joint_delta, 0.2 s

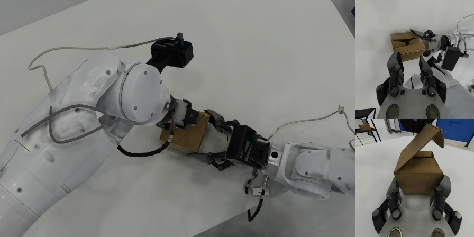R joints -70 -44 17 -87 -51 5 -34, 370 -81 45, 70 71 -10, 71 -70 -1, 92. L joints 8 -75 1 -78 -11 15 -64, 396 -57 141, -12 -40 -91, -64 -67 38, 39. Camera 222 36 908, 22 -11 -97, -44 -90 0

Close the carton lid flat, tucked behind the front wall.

R500500500500500500500493 L505489503518503492504501
